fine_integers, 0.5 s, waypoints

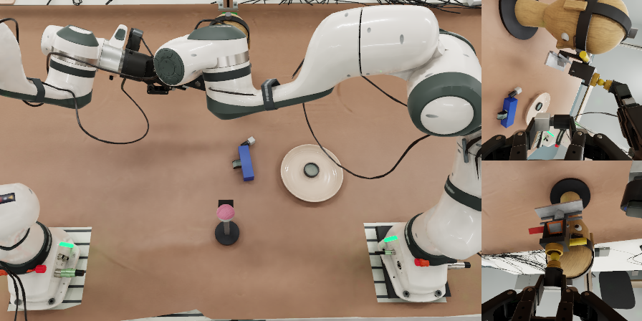R 496 8 330, 74 -28 -61, 33 94 -3, 27. L 426 121 257, -1 -91 -42, 33 -40 85, 48. Camera -202 -9 1072, 42 -2 -91, -3 -100 1
49564,813,32957,3627,22097,-2122,2718,42560,12109,25658,19840,3284,-2303,4842

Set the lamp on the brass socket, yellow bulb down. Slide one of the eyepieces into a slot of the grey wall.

49554,413,32157,2169,22076,-1511,18,42517,12189,25662,19829,3312,-2313,806
